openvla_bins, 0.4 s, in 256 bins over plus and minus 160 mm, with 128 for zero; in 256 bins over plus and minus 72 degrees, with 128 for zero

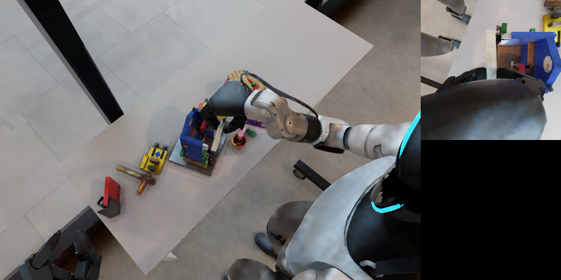R 29 -29 641, -8 62 78, -94 -32 15, 10, tips -19 81 126, -19 97 121, -51 43 53. L -213 144 407, -9 -92 38, -46 -30 -83, 31, tips 20 61 127, 16 93 124, 47 33 51. Camera 719, 0 -41 -91

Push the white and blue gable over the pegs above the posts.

125 124 128 129 128 130 0 128 128 128 128 128 128 128 128 128 128 128 128 128 128 128 95 128 128 128 128 128 128 128 128 128
